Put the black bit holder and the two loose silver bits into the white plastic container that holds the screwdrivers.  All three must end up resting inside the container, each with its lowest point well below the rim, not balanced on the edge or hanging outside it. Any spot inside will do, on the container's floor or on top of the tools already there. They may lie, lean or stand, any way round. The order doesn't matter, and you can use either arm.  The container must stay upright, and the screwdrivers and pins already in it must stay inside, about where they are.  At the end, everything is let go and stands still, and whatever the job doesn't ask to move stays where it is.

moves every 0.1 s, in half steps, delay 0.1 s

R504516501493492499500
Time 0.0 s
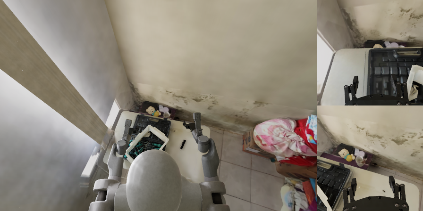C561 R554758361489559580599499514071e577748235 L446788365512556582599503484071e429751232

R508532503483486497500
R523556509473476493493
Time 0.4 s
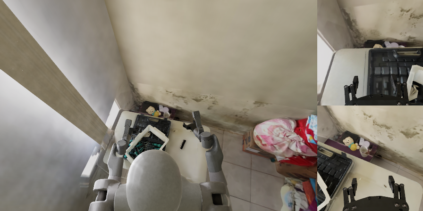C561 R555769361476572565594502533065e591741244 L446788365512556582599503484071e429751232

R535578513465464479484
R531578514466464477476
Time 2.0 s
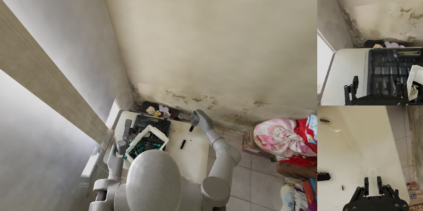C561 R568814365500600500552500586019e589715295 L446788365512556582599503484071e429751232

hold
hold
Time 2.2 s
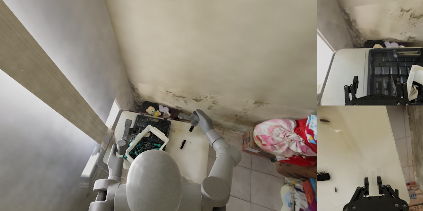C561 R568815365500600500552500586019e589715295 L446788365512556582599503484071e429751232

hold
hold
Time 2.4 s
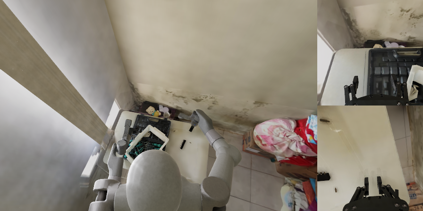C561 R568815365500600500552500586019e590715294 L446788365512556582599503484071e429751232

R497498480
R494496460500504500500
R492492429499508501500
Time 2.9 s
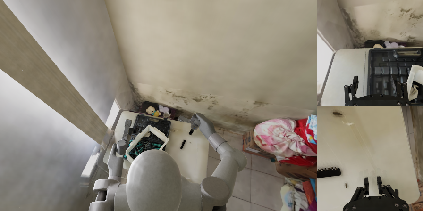C561 R566813351500600500556500583019e599717285 L446788365512556582599503484071e429751232

R486500418500506500500
R490506439
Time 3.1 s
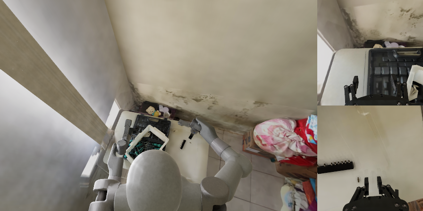C561 R565813343501600500557499582019e602718280 L446788365512556582599503484071e429751232

R494512460
R497508483
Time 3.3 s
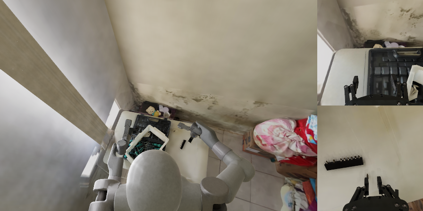C561 R564814341500600500557500582019e603719278 L446788365512556582599503484071e429751232

R500502494
hold
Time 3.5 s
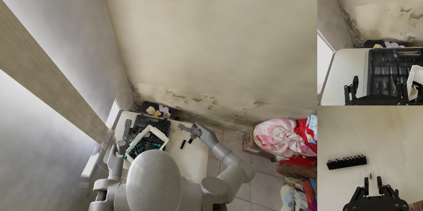C561 R564815340500600500557500582019e603719277 L446788365512556582599503484071e429751232

hold
R500502497
R500508492
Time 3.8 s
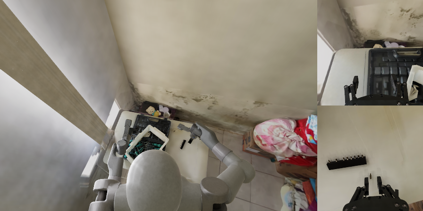C561 R564815340500600500558500582019e604719277 L446788365512556582599503484071e429751232

R499512490
R499508493
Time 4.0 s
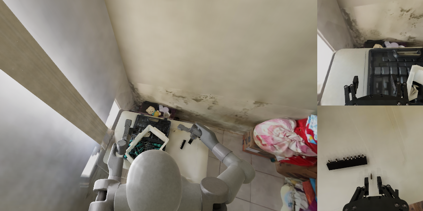C561 R564816339501600500558500582019e604720276 L446788365512556582599503484071e429751232

R497508497
R497510500
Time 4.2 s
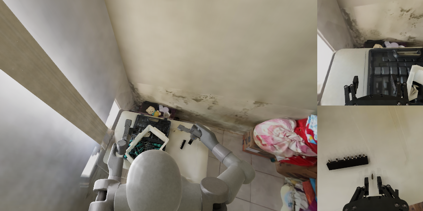C561 R564817338500600500558500582019e603720276 L446788365512556582599503484071e429751232

R499514499
R500514500
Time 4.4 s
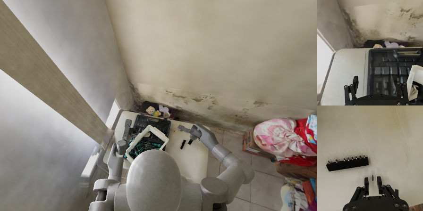C561 R564818338500600500558500582019e603720276 L446788365512556582599503484071e429751232

R500512500
R499510501
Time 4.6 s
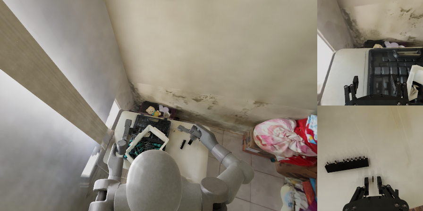C561 R564819338500600500558500582019e603721276 L446788365512556582599503484071e429751232

R499510499
R499510499
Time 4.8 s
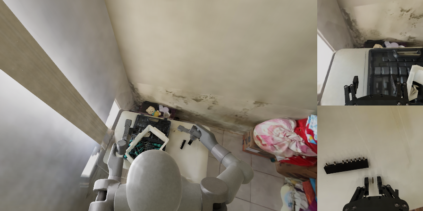C561 R564820338500600500558500582019e602721276 L446788365512556582599503484071e429751232

R500510500e499496507
R499510501e499494507
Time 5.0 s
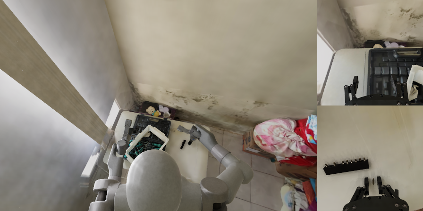C561 R564821338500600500558500582018e602721277 L446788365512556582599503484071e429751232

R501506504
R503508503
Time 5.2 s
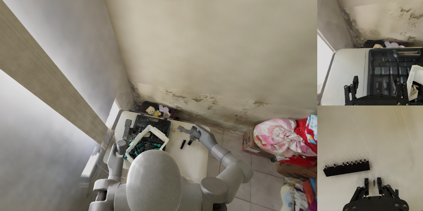C561 R564821339500600500558500581017e602721277 L446788365512556582599503484071e429751232

R500500500
R500500500
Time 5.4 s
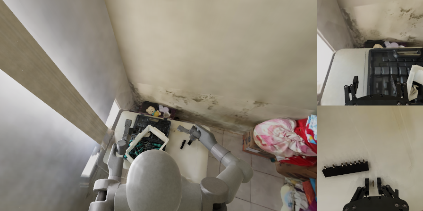C561 R564821339500600500558500581017e602721277 L446788365512556582599503484071e429751232

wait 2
R500502500
R500504500
R500506500500500500496
R500506500
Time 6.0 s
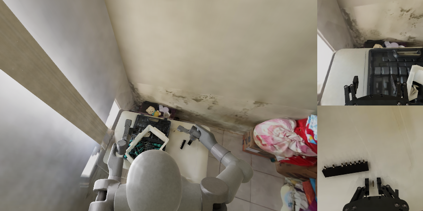C561 R564822339500600500558500581015e602721277 L446788365512556582599503484071e429751232

R500508497500500500494
R499508496
